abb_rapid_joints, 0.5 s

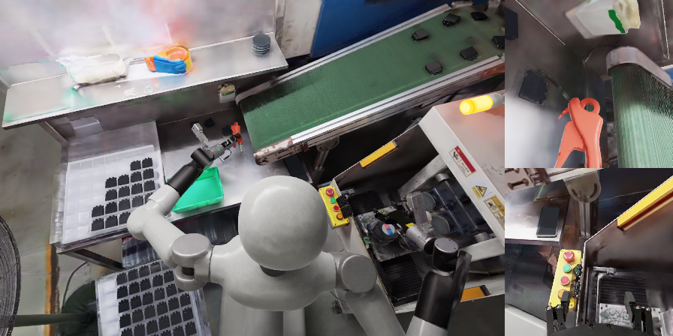R joints -71 31 83 -127 50 34 54, 252 -433 243, 76 29 -58, 37 -93 2, 69. L joints -50 45 63 -76 -137 11 12, 631 162 109, 75 -50 -44, 19 -47 86, 21. Camera -117 42 1224, 47 3 -88, 5 -100 -1
T_ROB_R: MoveAbsJ [-70.9,30.8,83.1,-127.5,49.6,34.0,54.1], vmax, fine, tool0;
T_ROB_R: g_MoveTo 69.4;
T_ROB_L: MoveAbsJ [-50.4,45.4,63.0,-75.9,-136.8,11.3,11.9], vmax, fine, tool0;
T_ROB_L: g_MoveTo 21.2;

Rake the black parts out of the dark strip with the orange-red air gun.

T_ROB_L: MoveAbsJ [-47.9,47.5,55.1,-80.3,-136.5,14.2,17.5], vmax, fine, tool0;
T_ROB_L: g_MoveTo 0.0;
